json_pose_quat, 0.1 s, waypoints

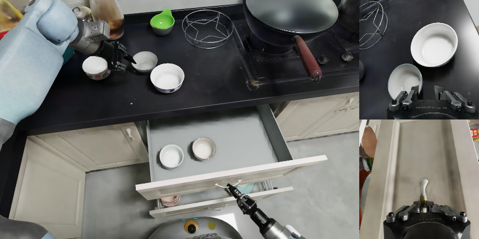R 256 -167 -196, 85 50 -15, 17 0 99, 11. L 672 142 94, 27 -46 -84, -91 17 -39, 32. Camera 139 51 625, 48 -7 -87, -14 -99 0
{"right": {"position": [0.256, -0.167, -0.196], "rotation": [0.301, 0.405, 0.640, 0.580], "gripper": 0.011}, "left": {"position": [0.672, 0.142, 0.094], "rotation": [0.032, 0.583, -0.763, 0.277], "gripper": 0.032}}

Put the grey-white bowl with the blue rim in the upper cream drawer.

{"right": {"position": [0.256, -0.168, -0.195], "rotation": [0.300, 0.405, 0.640, 0.580], "gripper": 0.000}, "left": {"position": [0.681, 0.145, 0.096], "rotation": [0.032, 0.586, -0.760, 0.279]}}
